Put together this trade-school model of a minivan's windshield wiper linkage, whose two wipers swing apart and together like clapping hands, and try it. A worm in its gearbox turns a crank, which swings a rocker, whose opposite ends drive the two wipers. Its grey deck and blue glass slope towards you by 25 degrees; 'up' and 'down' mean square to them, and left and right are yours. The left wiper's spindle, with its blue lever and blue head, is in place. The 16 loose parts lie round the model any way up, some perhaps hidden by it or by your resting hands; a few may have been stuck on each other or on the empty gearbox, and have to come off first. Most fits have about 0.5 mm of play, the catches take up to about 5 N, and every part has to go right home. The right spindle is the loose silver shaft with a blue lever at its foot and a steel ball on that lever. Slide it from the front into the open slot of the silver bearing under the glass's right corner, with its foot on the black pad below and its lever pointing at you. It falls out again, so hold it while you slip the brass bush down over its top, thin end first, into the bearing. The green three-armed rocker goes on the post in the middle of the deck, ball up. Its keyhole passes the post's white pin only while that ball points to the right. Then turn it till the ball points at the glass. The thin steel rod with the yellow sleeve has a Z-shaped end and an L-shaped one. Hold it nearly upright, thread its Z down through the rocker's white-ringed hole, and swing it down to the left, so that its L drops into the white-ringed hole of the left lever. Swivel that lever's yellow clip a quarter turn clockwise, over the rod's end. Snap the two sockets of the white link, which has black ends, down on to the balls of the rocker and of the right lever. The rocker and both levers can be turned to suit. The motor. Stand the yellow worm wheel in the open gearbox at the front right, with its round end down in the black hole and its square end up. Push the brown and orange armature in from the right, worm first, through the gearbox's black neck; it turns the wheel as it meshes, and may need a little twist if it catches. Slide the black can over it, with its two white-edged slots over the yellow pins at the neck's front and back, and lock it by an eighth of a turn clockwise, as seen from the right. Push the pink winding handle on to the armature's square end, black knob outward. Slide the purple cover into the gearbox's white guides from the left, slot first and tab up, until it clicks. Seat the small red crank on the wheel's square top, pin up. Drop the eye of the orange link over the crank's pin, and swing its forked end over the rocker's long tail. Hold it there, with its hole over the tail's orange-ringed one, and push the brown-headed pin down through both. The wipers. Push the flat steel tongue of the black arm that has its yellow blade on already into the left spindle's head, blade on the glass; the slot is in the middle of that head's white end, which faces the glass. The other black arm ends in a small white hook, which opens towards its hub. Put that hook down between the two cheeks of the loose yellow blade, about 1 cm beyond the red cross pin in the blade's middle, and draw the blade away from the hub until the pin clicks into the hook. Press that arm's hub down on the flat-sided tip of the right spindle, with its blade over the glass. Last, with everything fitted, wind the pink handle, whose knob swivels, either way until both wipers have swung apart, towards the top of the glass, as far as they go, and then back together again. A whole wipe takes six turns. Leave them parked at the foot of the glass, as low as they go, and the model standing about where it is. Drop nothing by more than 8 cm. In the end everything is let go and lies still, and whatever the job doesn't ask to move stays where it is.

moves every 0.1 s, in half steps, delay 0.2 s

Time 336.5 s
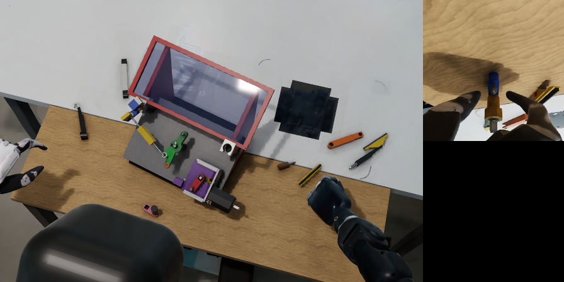C566 R566823358532585541421500562030e591760272 L414774363565568535519442579034e341725309

hold
R501506502
R503512503
R506516504
R502518506
R499514504
R501512502
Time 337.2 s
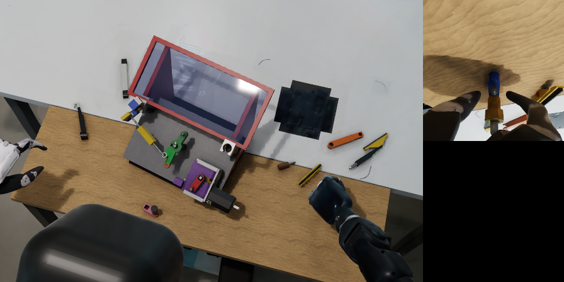C566 R567824359532585541422500562030e590761273 L414774363564568535519442579034e341725309

R500514500
R502514499e499496509
R499512498e499494509
R502500506499500498488
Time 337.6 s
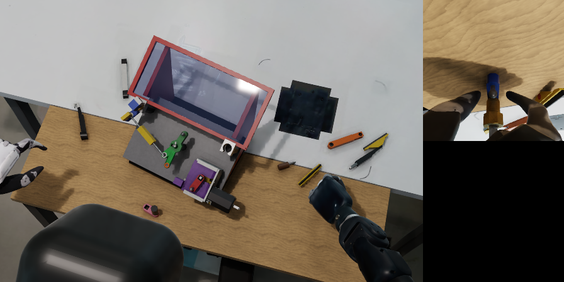C566 R567826359532585541422500562029e590762274 L414774363564568535519442579034e341725309

R499504504499502498488
R499504503500500500482
R498504501500500500486
R499504498500500500492
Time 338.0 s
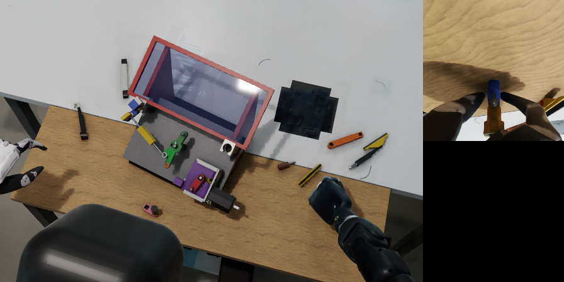C566 R567827360533585540422501562015e590761275 L414774363564568535519442579034e341725309

R499502498498500501492
R500502500500500500492
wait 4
R499494498
R499488498
R500478500
R504470501
R507474502
